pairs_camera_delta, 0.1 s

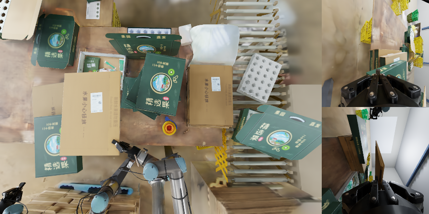R -286 215 765, -88 -48 7, -3 -8 -100, 9. L -946 531 843, -3 -57 82, -5 -82 -57, 0. Camera 1225, 0 -9 -100

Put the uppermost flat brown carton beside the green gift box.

R: position x=-103 y=+64 z=-7 rotation rx=+0.4 ry=+5.2 rz=-3.0 grip=-9 | L: rotation rx=+0.0 ry=+0.1 rz=+0.0 grip=+1
